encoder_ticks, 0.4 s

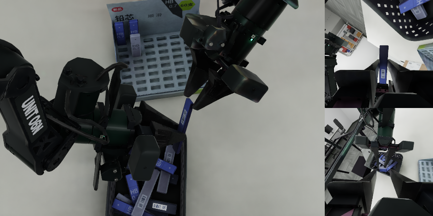R joints 17 138 94 -75 -45 -93, 281 -76 204, -56 55 -61, 82 33 -46, 32. L joints -40 138 40 66 44 170, 242 -47 156, 5 -93 -37, 83 25 -51, 18. Camera -13 -13 838, 40 -2 -92, -2 -100 1
2241,3614,3119,1193,1537,991,32,1596,3619,2498,2795,2544,3983,18

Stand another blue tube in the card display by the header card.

2248,3616,3108,1207,1531,999,0,1596,3620,2498,2796,2544,3982,33
